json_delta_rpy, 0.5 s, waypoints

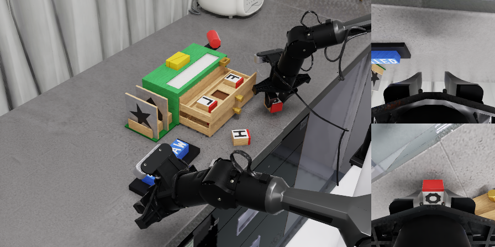R 277 -212 41, 23 -13 -96, 51 86 1, 33. L 256 325 117, 74 6 -67, -8 100 0, 40. Camera -188 752 806, 49 -60 -63, -78 -63 0

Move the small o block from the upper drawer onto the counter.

{"right": {"position": {"x": -1.6, "y": -0.1, "z": -4.4}, "rotation": {"roll": -0.2, "pitch": 0.4, "yaw": 0.0}, "grip": 0.00}, "left": {"position": {"x": 0.0, "y": 0.0, "z": 0.1}, "grip": 0.46}}
